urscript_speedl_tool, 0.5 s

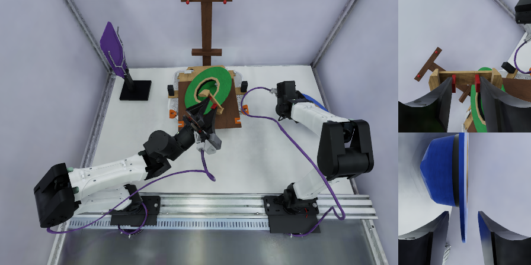R 439 724 472, 71 55 43, 50 -83 23, 40. L 17 502 359, 74 -32 59, 56 78 -28, 36. Camera 842, -3 88 47, 100 4 0

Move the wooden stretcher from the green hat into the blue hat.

speedl(in_tool([0.000, 0.000, -0.001, 0.00, 0.01, 0.00]), a=5) # right
rq_move(255) # right
speedl(in_tool([0.000, 0.000, 0.000, 0.00, 0.00, 0.00]), a=5) # left
rq_move(255) # left
